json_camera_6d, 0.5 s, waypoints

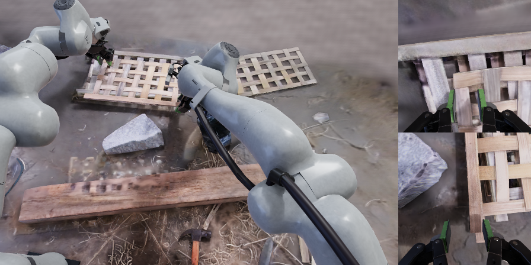R -77 -110 1056, -49 38 78, 13 -85 50, 52. L -409 -309 1180, 4 29 96, 99 13 -9, 36. Camera 950, 0 -47 -88
{"right": {"position": [-0.077, -0.110, 1.056], "rotation": [-0.859, -0.350, -0.373, 0.129, -0.854, 0.503], "gripper": 0.052}, "left": {"position": [-0.409, -0.309, 1.180], "rotation": [0.152, -0.949, 0.278, 0.987, 0.133, -0.086], "gripper": 0.036}}

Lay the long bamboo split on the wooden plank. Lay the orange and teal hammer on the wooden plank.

{"right": {"position": [-0.072, -0.136, 0.994], "rotation": [-0.859, -0.355, -0.369, 0.136, -0.853, 0.504], "gripper": 0.052}, "left": {"position": [-0.405, -0.309, 1.100], "rotation": [0.145, -0.945, 0.292, 0.989, 0.129, -0.075], "gripper": 0.036}}
